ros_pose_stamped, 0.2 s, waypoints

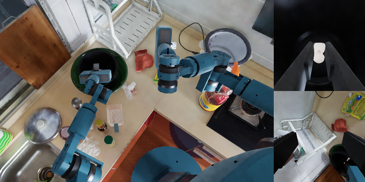R 566 -221 402, 58 -42 -70, -57 41 -72, 72. L 739 24 129, 55 -33 -77, -51 -86 0, 17. Camera 207 139 1074, 32 -22 -92, -56 -83 0
right_pose: {position: {x: 0.5656, y: -0.2205, z: 0.4024}, orientation: {x: -0.420, y: 0.820, z: -0.347, w: 0.177}}
right_gripper: {position: 0.0720}
left_pose: {position: {x: 0.7392, y: 0.0236, z: 0.1290}, orientation: {x: 0.906, y: -0.249, z: 0.329, w: 0.092}}
left_gripper: {position: 0.0170}

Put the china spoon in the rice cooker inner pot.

right_pose: {position: {x: 0.5656, y: -0.2206, z: 0.4022}, orientation: {x: -0.421, y: 0.820, z: -0.346, w: 0.177}}
left_pose: {position: {x: 0.7392, y: 0.0236, z: 0.1289}, orientation: {x: 0.906, y: -0.249, z: 0.329, w: 0.091}}
left_gripper: {position: 0.0138}
